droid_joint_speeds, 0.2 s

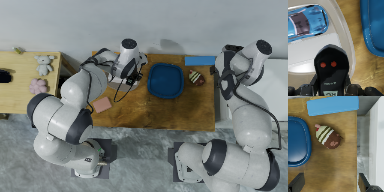R joints -17 -12 -1 -137 9 122 -22, 438 -413 253, 0 14 -99, -3 -99 -14, 88. L joints -11 11 -17 -129 -2 130 -7, 428 66 127, -19 0 -98, -33 -94 6, 44. Camera 69 -19 1358, 21 0 -98, 4 -100 0

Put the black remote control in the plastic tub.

[0.00, 0.00, 0.00, 0.00, 0.00, 0.00, 0.00, 0.00, 0.05, 0.00, 0.05, 0.00, -0.07, 0.03, -0.07, 0.95]
